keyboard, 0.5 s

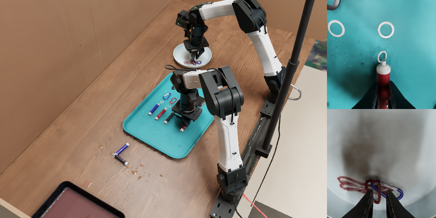R 148 1087 1265, 0 100 0, 96 0 27, 16. L 92 1101 878, 1 100 -2, 83 -2 -56, 12. Camera 1120, 0 76 66, 100 0 0

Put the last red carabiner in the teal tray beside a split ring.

R> r1 x1 L> x5
